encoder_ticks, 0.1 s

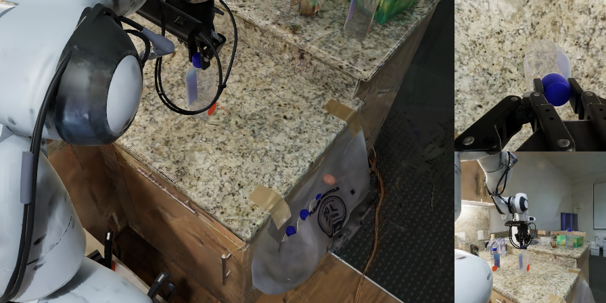R joints 13 4 11 -116 -1 119 26, 516 226 204, -1 -2 -100, 2 100 -2, 32. Camera -9 -287 882, 45 37 -81, 64 -77 0
2197,2094,2170,728,2038,3407,2347,32

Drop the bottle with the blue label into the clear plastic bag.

2153,2034,2131,687,2056,3397,2248,0
